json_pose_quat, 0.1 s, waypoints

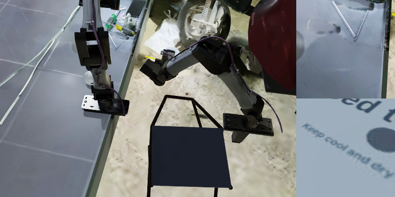R 306 54 150, 92 -21 -34, -20 -98 7, 69. L 274 357 469, 50 1 -87, 2 -100 -1, 93. Camera -557 106 1116, 55 2 -84, 12 -99 5
{"right": {"position": [0.306, 0.054, 0.150], "rotation": [0.086, 0.815, -0.064, 0.569], "gripper": 0.069}, "left": {"position": [0.274, 0.357, 0.469], "rotation": [0.005, -0.967, -0.008, -0.256], "gripper": 0.093}}

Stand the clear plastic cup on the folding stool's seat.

{"right": {"position": [0.288, 0.074, 0.205], "rotation": [0.027, 0.822, -0.013, 0.569], "gripper": 0.058}}
